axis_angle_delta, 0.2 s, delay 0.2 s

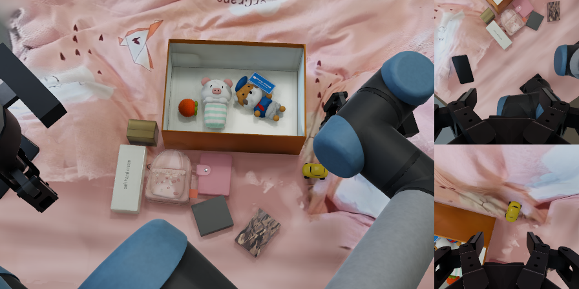R 425 -279 146, -1 18 -98, -96 -29 -5, 59. L 242 157 462, 0 0 -100, -65 -76 0, 85. Camera 83 -93 1071, 33 3 -94, 8 -100 0

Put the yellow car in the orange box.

right position: -1.2 -1.6 -6.7; rotation: 0.00 0.18 -0.98 14.5; gripper: 5.9
left position: 0.0 0.0 0.0
